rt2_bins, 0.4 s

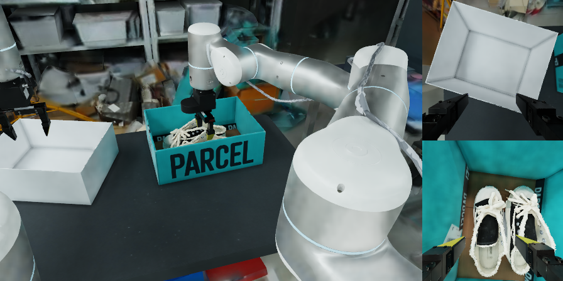R 910 -191 128, 1 0 -100, 98 18 1, 84. L 852 361 237, 1 -1 -100, 1 -100 1, 84. Camera 1 4 761, 79 -19 -59, -23 -97 0

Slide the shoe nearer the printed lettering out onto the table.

0 127 129 98 128 128 128 0 128 128 128 128 128 128 0
